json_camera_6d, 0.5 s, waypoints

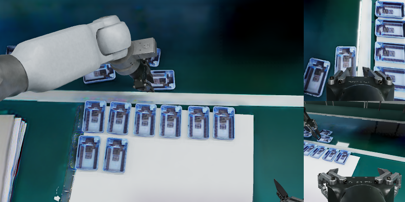R 338 172 833, -20 -52 83, 97 -23 9, 102. L 2 -44 1056, 34 32 88, 4 94 -35, 28. Camera 1020, 0 -35 -94
{"right": {"position": [0.338, 0.172, 0.833], "rotation": [-0.143, -0.824, -0.549, 0.968, -0.231, 0.095], "gripper": 0.102}, "left": {"position": [0.002, -0.044, 1.056], "rotation": [0.938, -0.155, -0.310, 0.039, 0.936, -0.350], "gripper": 0.028}}

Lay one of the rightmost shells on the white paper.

{"right": {"position": [0.338, 0.172, 0.833], "rotation": [-0.143, -0.824, -0.549, 0.968, -0.231, 0.095], "gripper": 0.102}, "left": {"position": [0.010, -0.038, 1.084], "rotation": [0.938, -0.157, -0.309, 0.043, 0.937, -0.347], "gripper": 0.023}}
